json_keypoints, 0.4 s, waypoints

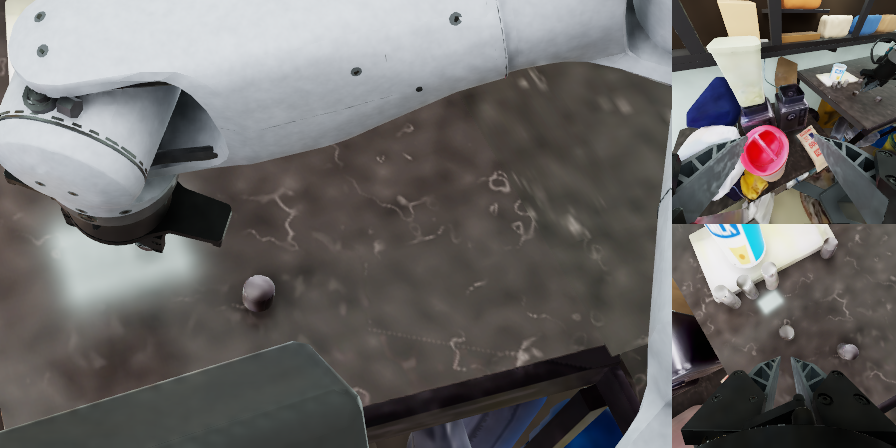R 396 -89 61, 25 -12 -96, -58 -81 -5, 13. L 255 393 204, 75 -33 -58, -40 -91 0, 83. Camera -3 6 692, 47 -32 -82, -38 -92 13
{"right": {"points": [365.7, -74.6, 176.6, 405.7, -76.1, 62.3, 386.7, -102.6, 60.6]}, "left": {"points": [165.3, 432.6, 273.2, 234.2, 346.3, 203.8, 275.6, 440.1, 204.0]}}

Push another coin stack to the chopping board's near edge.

{"right": {"points": [374.0, -80.8, 143.2, 413.8, -82.6, 28.9, 395.2, -108.5, 27.3]}}
